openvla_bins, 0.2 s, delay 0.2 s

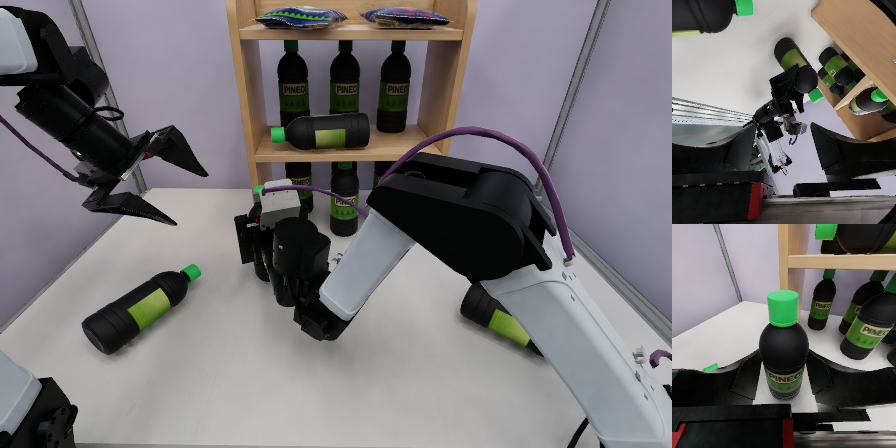R -130 7 633, -37 -62 70, 93 -19 32, 65. L -229 -44 503, 48 57 67, 29 -82 49, 87. Camera 459, 1 -84 -54

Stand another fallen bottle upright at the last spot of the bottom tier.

128 128 128 128 128 128 70 128 128 128 127 128 128 254
